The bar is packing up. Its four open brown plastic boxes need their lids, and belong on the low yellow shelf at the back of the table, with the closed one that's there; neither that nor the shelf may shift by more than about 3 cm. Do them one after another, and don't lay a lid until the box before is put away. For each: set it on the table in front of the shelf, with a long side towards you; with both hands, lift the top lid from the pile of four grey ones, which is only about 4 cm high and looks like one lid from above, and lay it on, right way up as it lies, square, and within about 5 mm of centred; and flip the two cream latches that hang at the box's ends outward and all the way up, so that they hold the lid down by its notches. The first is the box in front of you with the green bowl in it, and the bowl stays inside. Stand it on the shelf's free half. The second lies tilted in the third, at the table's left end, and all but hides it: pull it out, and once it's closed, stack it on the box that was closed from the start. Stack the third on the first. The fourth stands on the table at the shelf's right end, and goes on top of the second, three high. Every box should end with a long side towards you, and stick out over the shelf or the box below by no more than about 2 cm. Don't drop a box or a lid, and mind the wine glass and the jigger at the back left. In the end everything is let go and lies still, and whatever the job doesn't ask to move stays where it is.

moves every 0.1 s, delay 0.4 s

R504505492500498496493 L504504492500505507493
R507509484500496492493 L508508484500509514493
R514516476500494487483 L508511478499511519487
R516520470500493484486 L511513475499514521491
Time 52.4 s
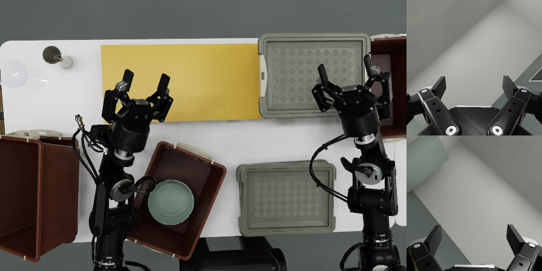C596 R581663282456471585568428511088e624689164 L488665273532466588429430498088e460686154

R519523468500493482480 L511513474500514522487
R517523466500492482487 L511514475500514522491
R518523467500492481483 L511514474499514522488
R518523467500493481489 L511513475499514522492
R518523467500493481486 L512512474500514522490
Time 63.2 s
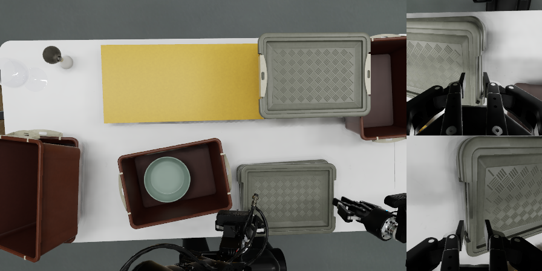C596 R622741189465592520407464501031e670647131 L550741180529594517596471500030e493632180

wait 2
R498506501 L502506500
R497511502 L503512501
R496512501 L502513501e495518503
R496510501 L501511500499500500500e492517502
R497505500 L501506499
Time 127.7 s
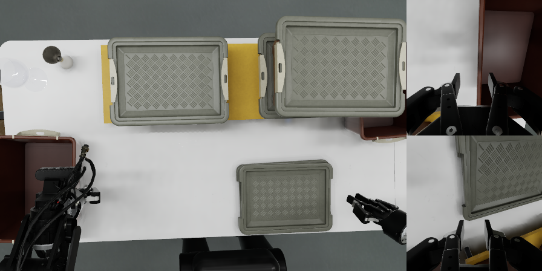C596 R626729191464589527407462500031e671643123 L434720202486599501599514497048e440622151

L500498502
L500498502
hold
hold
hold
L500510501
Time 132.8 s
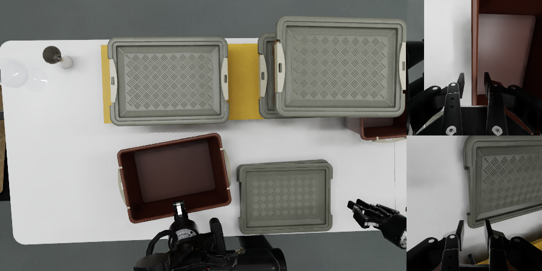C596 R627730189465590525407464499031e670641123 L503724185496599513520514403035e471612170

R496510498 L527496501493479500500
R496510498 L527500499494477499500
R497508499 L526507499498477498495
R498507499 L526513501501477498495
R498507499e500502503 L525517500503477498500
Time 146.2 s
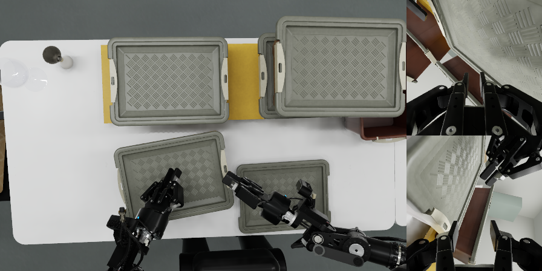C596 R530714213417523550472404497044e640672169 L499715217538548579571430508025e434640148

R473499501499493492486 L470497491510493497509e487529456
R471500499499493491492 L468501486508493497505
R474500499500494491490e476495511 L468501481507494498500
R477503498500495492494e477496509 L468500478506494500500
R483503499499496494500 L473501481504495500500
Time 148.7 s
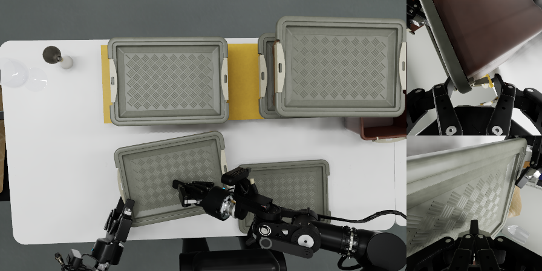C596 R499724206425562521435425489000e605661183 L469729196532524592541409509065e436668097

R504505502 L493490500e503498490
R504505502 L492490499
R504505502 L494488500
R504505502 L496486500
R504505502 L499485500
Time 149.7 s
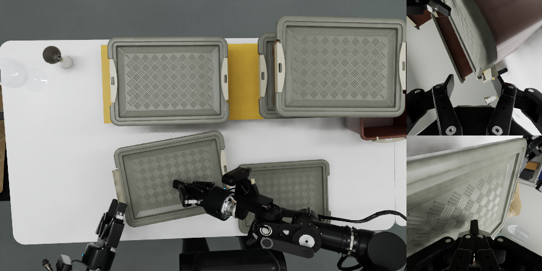C596 R499724206424562521435425489000e606663182 L464720196532524592541409509066e435662094

R504505502 L506494501
R504505501 L507496501e506506493
R504505501 L509496502e507508492
R504505502 L506497501
R504505502 L504498500
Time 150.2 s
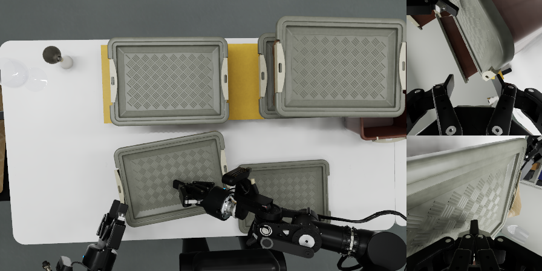C596 R499724206424562521435425489000e606663182 L466718196532523592541409509066e436662091

R504505501 L504498500
R504505501 L504498500
R504505501 L504498500
R504505502 L504498500
R504505502 L504498500
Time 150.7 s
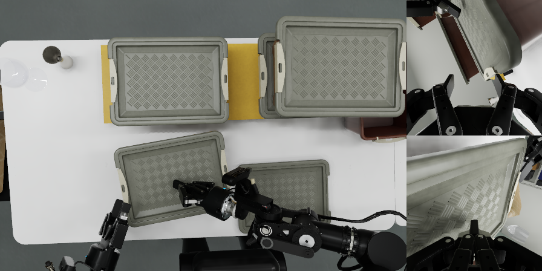C596 R499724206424562521435425489000e608662182 L467717196532523592541409509066e437664090

R504505501 L504498500
R504505501 L504498500
R493492505 L499497499
R483479508500502499500 L494496497
R509476507503505505514 L491501500500501500494
R542484503505508509509 L490506503499500501494
R561490506505511509512 L494507506500500502488e505512500
R560486505505511510506 L499509507500501502491e506516500
R563485504506512511514 L498508509501500501489
R566488503506514511511 L499508509501500502493
R561511492505516511518 L502509507500500502494
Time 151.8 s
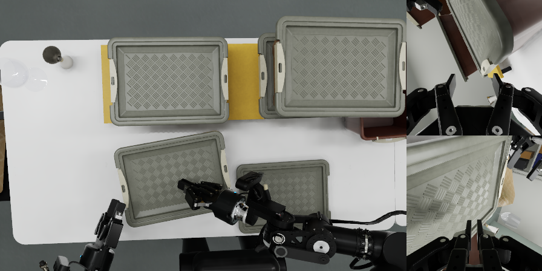C596 R506716208422555530440420491011e616661181 L464718196532524592542410509059e437664090

R554533482504517512513e535542452 L503508507
R533549477500513509513e515552455 L504507507500500501500
R516552482499511506507 L504506507
R492532496499506503500 L504506507500500502500
R477516506 L504506506
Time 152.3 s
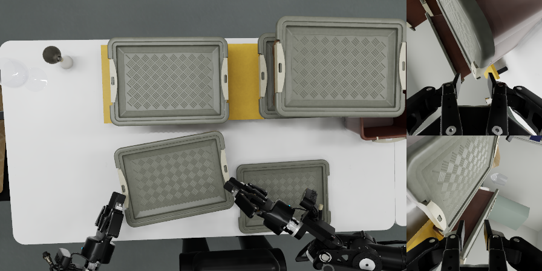C596 R537713207422528556460409490036e641669168 L464723200531525592545411509045e439670092

R482501509500501501460e487515496 L503503504500501501460
R494500503500500500460e497510492 L501501502500501500460e503505499
R503504500499501500472 L501500501500500500470e503504498
R502503501500501499478 L501500500500500500474
R502502501500500499478 L501500500500500500474
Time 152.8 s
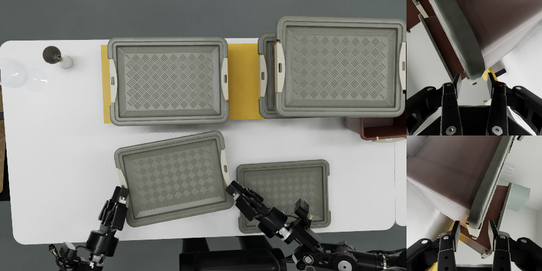C596 R535725206426524563464407494029e640684159 L465726203531526592547412509031e440673093

R502502501500500500478 L501500500500500500474
R501502501
hold
hold
hold
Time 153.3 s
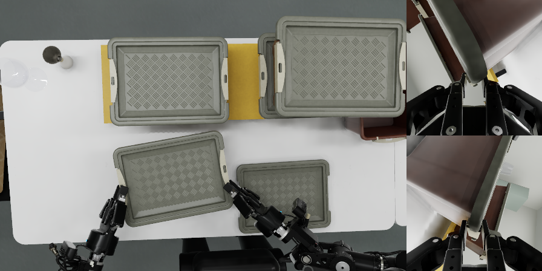C596 R535726205426524563464407495024e640686157 L465726203531526591547412509027e441674093

R505492490 L505491489
R510483479 L509482479
R514468476504500501490 L514466476505501501490
R516459477508500501490e524494478 L516456478509501501490
R518451486514500502490e524494475 L517447485515500501490
R520449493517501503490 L519442491518500502490
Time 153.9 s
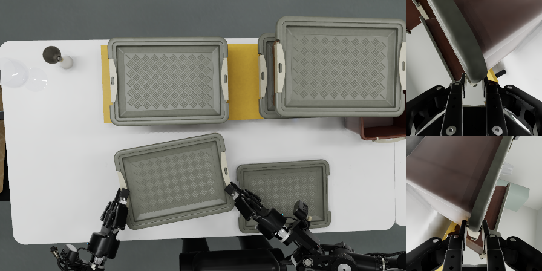C596 R536724203427525563464407495024e641685156 L467725200531527591547412510027e441672091

R515445502517501502490 L514437501518501502490
R510443508515501502490e512491491 L509436508516502502490
R499447520511503502490e500501498 L498442525512503501490e494501509
R491455529505504502490 L490451539507504501490e487506522
R482461534502504501490 L482457547505504501490
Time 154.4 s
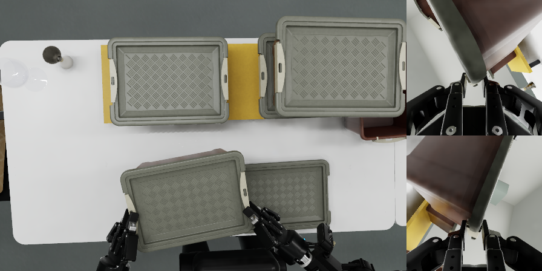C596 R545699196426506567466410472024e651681150 L475697193531505595550414488027e442663083

R477464536501504501490e469515524 L478463550502505501490
R477471537498504501490e466516520 L478470551500504502490
R480475537496504502490 L481473551499504502490
R484478539496503501490 L485478550497503501490
R486480540497503501490 L487480550497502501490
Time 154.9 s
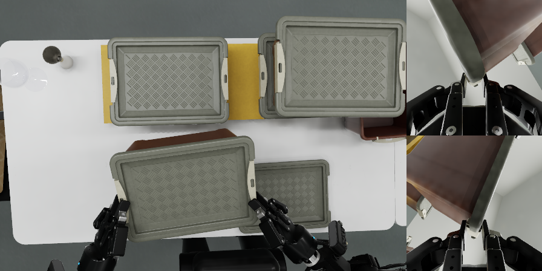C596 R540678211431500572464413466024e646680156 L470676211538497593548415478027e436662093

R489484540496502501490 L490484548496502500490
R491488540495501501490 L492488547496501500490
R495490539495501501490 L495490545496501500490
R497494538495501501490 L497493543495501500490
R498495538495501501490 L498494541495500500490
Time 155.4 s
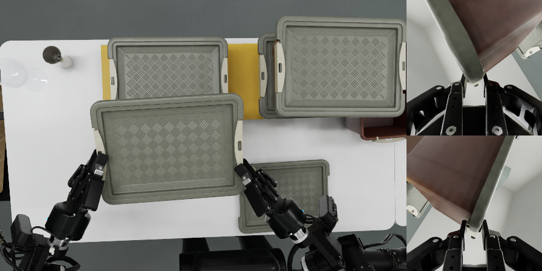C596 R532672231435509576463410479024e633680167 L462670236543507590548414484027e430662116

R498496538494501501490e489479516 L498495541495500500490
R498494538494501501490e489476517 L498494541495500499490
R499492539496501500490 L499492541495500499490
R499502532497501501490 L499501533496500500490
R499512525498501501490 L499510526498500500490
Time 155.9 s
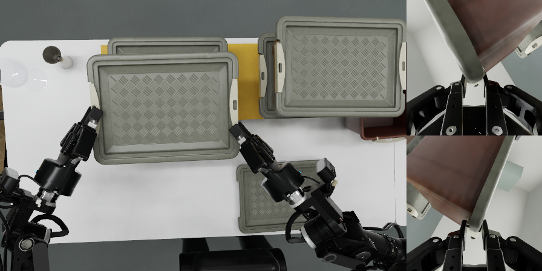C596 R530672248436518575463408490023e626676173 L461671255544517588548413493027e434664137

R499519513e495498502 L499518514
R500519504e500500500 L500518506
R501512501 L500512502
R500507500 L500507501
R499503500 L499503500
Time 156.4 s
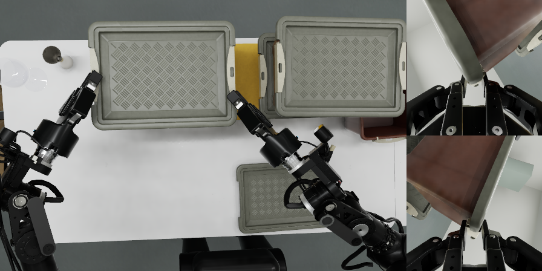C596 R529677264437524574464407499023e620670178 L460676272544525586549413501027e443662155

R499503500 L499503500e498496499
R499502500 L499502500e498495500
hold
hold
hold
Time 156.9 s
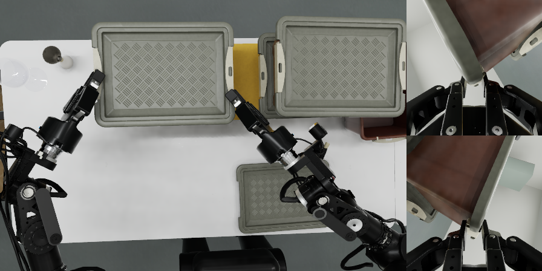C596 R529681264437523574463407498023e620670178 L460680272545524586547412499027e444663157

R500501500499500500523 L500501500499500500523
R501501501500501499523 L500501500499500500523
R510496492499502499518 L496499494499500499519
R518489482498503499500 L493495489
R526490475498503495500 L487494485499501498500
R528495471497502490500 L486492482
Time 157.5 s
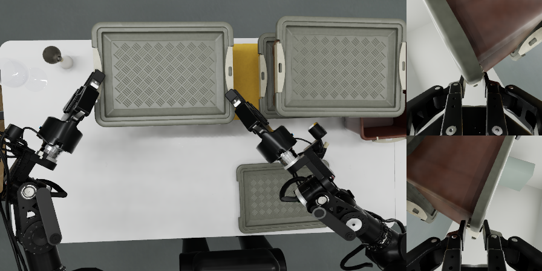C596 R530682264438524575463407499034e621670178 L460681272545525586548412500037e443662156

R518510474497500483500e520469503 L484491480500500497500
R508520479498497478500e507463510 L485494478500500497500
R506517482499496476494 L484500473503499496487e483496472
R506513483499497478494 L483503470506498494487e483498467
R512511484500498477493 L487514466506499495485
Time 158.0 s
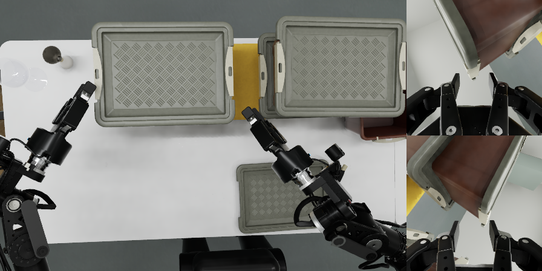C596 R540684252446539575449414508045e629663177 L454678264547524585545411501049e438661149

R517511485500498476500 L493515465507500494491
R525511487500499475500 L500517466507500495493
R529512487500500475500e466444494 L505519467507500496500
R537513490501501475500 L509518470507501496500
R543513492501501476500 L509517474507501497500e505521481
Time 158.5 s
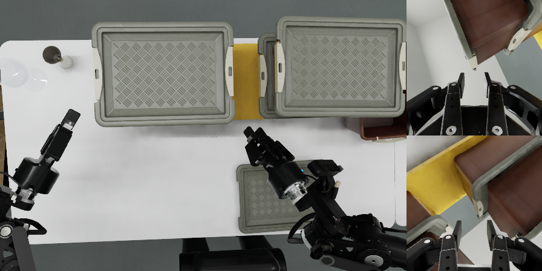C596 R548698242466563570417445510037e625638181 L448680249547510588536407491030e432662134

R549515495499501480500 L509515476505501498500e507522481
R552513499499500483500e493484493 L505512477503500498500
R555513502497498487500e504487493 L504512474499501501500
R554511504497496489500 L503513471497501503500
R556510507497496491500 L500513469493500506500e498492469
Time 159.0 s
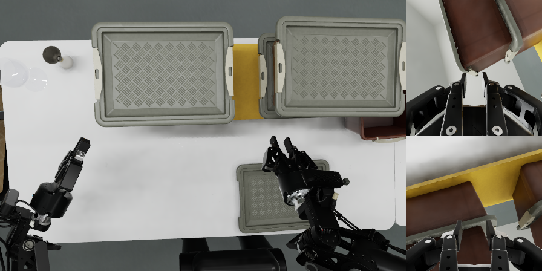C596 R570708237498572569402484514036e614618179 L452689234549497587531407479028e432668122

R556511506496496493500 L498513468489500507500e497485468
R558510507495496495500e519495493 L498510470488501508500
R558510508495495496500e519497493 L497509474488500509500
R556506511496494496500 L497508477488500509500
R555508510496494497500 L497507479487500508500
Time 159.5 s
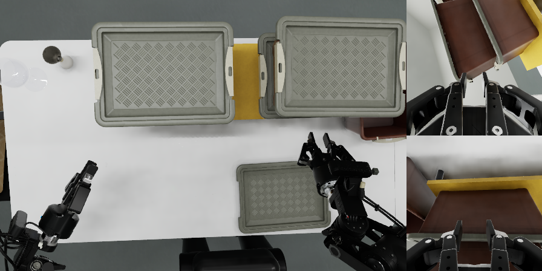C596 R596714240508575566400504508036e618614176 L453695221550506587536408486028e433668110

R546507508496496498500 L497505483489500506500e499481488
R536506505497498498500 L498504486492500505500e501489490
R517503504 L499501493497500503500
R505502500 L501500498
R498500499
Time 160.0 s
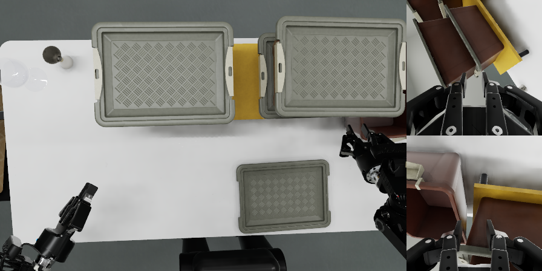C596 R626719245507580560401513495036e629615173 L451700208546535581551414508028e430653101

R498500499 L501498501
R498500499 L501498501
R498500499 L501498501
R498499500
hold
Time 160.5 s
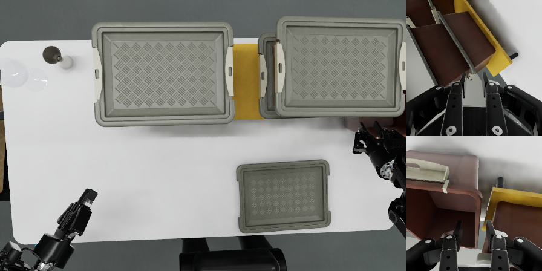C596 R631720246508580559401514494036e631616173 L451701206546538580553416511028e430651099

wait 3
R500511505
R501521510
R502527510
R502527510
R501517505499500500464
R500507501499499500464
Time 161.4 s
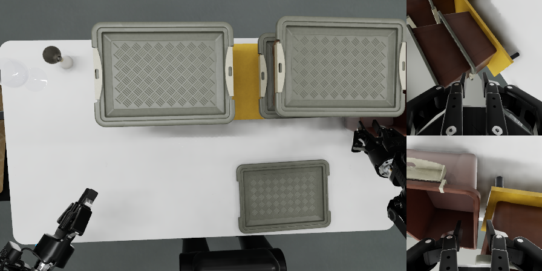C596 R631723248507580559401513494036e631619174 L451700206546538580553416510028e430651099

R500501501500499500478
hold
hold
hold
R503486492
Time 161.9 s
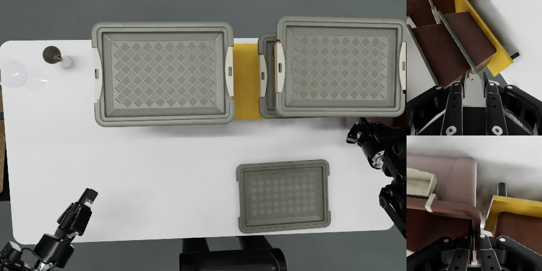C596 R631730251506581559401513493004e630625177 L451700206546538580553416510028e430651099

R506472485
R515475469499502499497
R521486455499503498497
R525495445497504498497
R525495447497504499497e529485469
R522493447498501499497e531486464
R519492446498499500497
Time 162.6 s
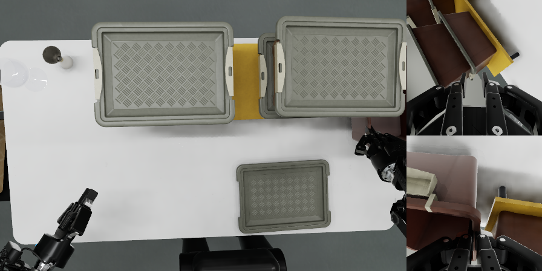C596 R636724237508582556401515493004e636616170 L451700206546538580553416510027e430651099

R511489446498494501497
R504487448500489502497
R498485453501485503497
R496485458501482504497
R496484464502479504497
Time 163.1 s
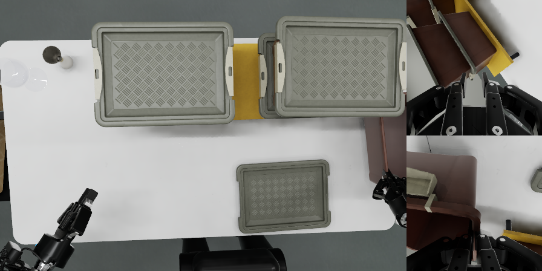C596 R648722207509586551402517489004e646607154 L451700206546538580553416510027e430651099

R498484466501477503497e486487499
R500486472501476502497e490493503
R504488474501476501497
R499489479501476503497
R493489483501476503497
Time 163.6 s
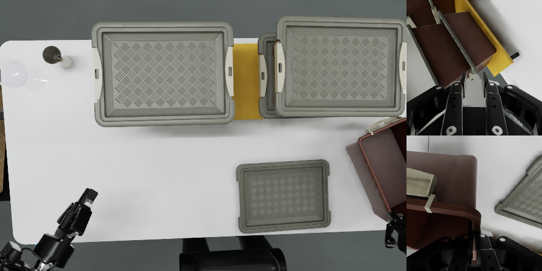C596 R645715184483585550412510453004e648600141 L451700206546538580553416510027e430651099

R483490490502476503497
R475490497503476503497
R463490504503475503497
R455491508502475502497
R447493510502477501497e489495512
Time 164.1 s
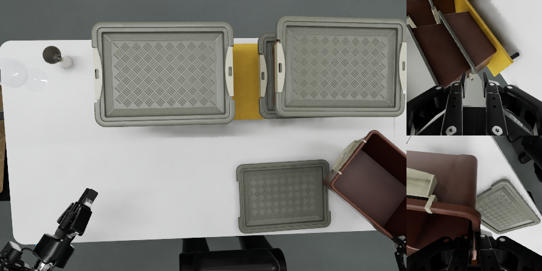C596 R641711171459584535442505419004e647598139 L451700206546538580553416510027e430651099

R443495511501479501497e488496516
R441497511500483500497
R441497511501485500497
R441498511501486499497
R441499511500488499497
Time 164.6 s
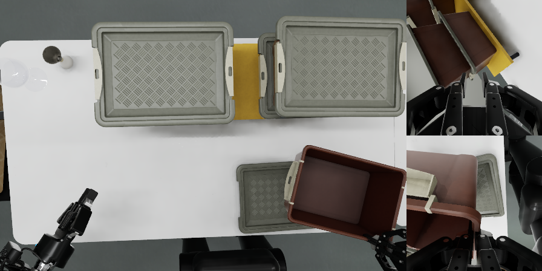C596 R620707174446582518478507403004e646598139 L451700206546538580553416510027e430651099

R441500510500489499497e477502529
R443501510500489499497e473503529
R442502511501490499497
R443504513501490498497
R442506511501491499497
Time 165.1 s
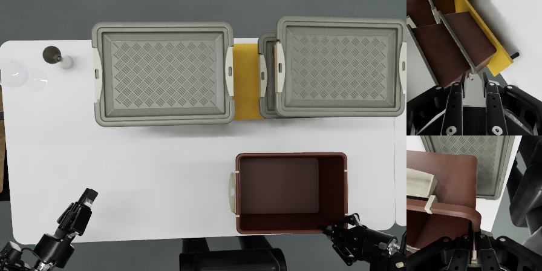C596 R586705181444583504505508400004e634597152 L451700206546538580553416510027e430651099

R442507511501492500497
R442511510501494500497e464517524
R441513510501495500497e465522523
R443523505501499502497
R447533501501503503497
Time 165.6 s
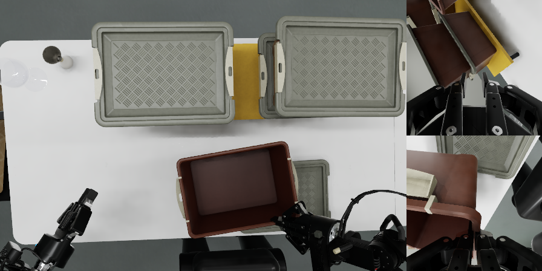C596 R558706186444583498519510402004e618600164 L451700206546538580553416510027e430651099

R455538497499504502497
R459536497499504502497e482543520
R478533498e498540518
R494530497
R501518500
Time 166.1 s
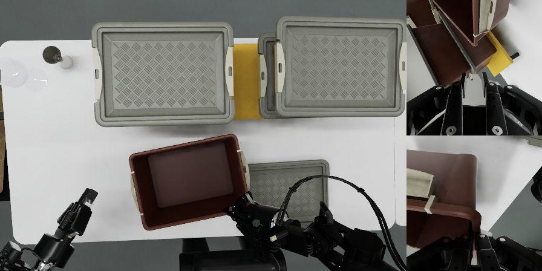C596 R528719189442581499518512402004e600613176 L451700206546538580553416510027e430651099

R500505500e504507503
Re504503502
hold
hold
hold
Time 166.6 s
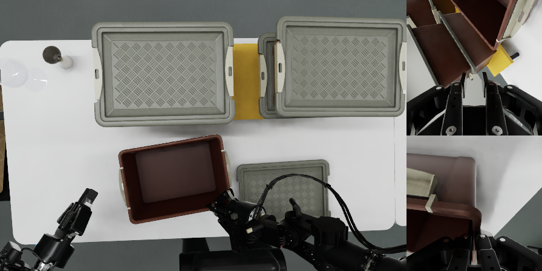C596 R523730189441581500517512402004e596626181 L451700206546538580553416510027e430651099

R500500501501501500532
R500500501501501500532
R500500499500500500523
R500500500500500500506
hold
hold
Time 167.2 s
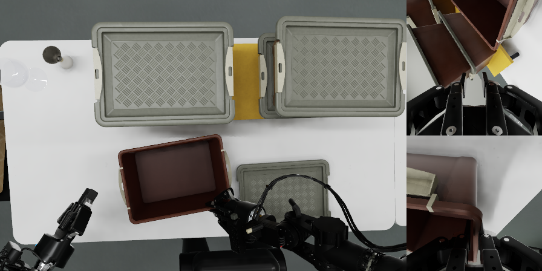C596 R522730189441581501516512402030e597626181 L451700206546538580553416510027e430651099

hold
R503487500 L513501504499500498500
R507474501500500501500 L526502508498501496500
R520471500499502501500e532481495 L543502511497503493500
R533474498498504501500e542481494 L552503514496503492500
R544492495495508501500 L559501513497504493500
R551509493494511500500 L561500512497504493500
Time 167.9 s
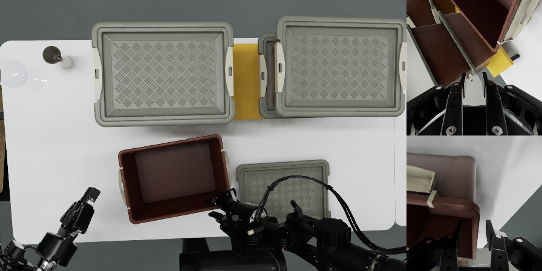C596 R524725189440580500516512402035e601624181 L456701208547539580551415512027e430653100

R554514491492513499494 L562499510497505494500
R553510491491514499494 L562499508497506495500
R551506495490516499494 L562498505496507495500
R550505497488518498500 L562498503496507496500
R544504500486519498500e536502483 L562497501497507498500
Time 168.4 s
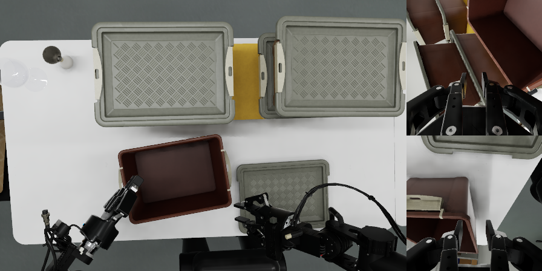C596 R546723186441581502502504400033e619619177 L484704214555539574541411517027e431663109

R539502502486518498500e531502483 L563497498497508498500
R535501504487518498500 L562499494496509499500
R533501505487518497500 L561502491496510501500
R531501505487518497500 L560505486495510503500e517507540
R531502506488519497500 L558508483495510504500e518502542
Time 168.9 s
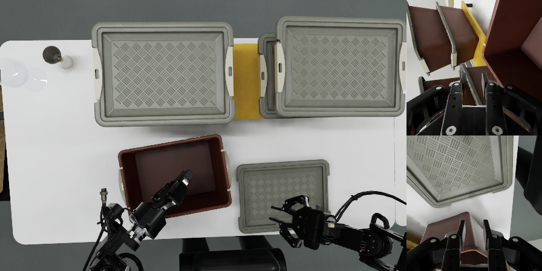C596 R570726185445583501471482406028e636618171 L514705215565543563539410520027e437676123

R533504505489519498500 L554512475495511507500
R534506504490520498500 L551515471494511508500
R535510503491521497500 L545518467494512510500e518480548
R535512503492521497500 L538523466494512513500e518463558
R537515502495522498500e520511484 L520531468496513519500
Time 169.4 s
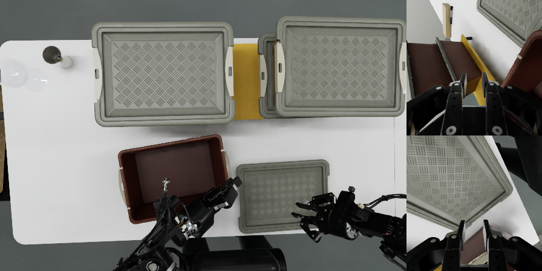C596 R585727186449586498444465425028e644618166 L540710209570552549547415523027e446681141

R537518501497523498500e522513482 L510536468497514521500
R537521499498524498500 L493537475498512522500
R537522498499523497500 L480536480499512523500
R539521496499522497500 L473534482500512523500
R540520496499522497500 L473533481500512523500
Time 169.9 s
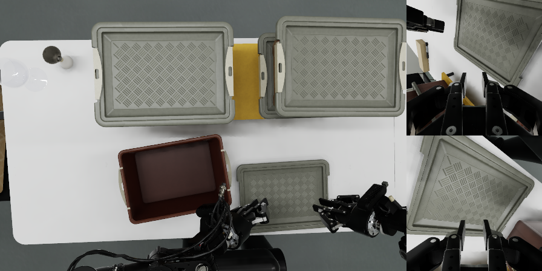C596 R605733189454588508417460461028e653622158 L558725189560576524573435520027e458669165

R522524500499515498500 L488532491501508515500e537481515
R502529503499507499500 L503530503502504507500
R495519500 L504518504501501503500
R499508496 L502506500e507499502
Le504496501
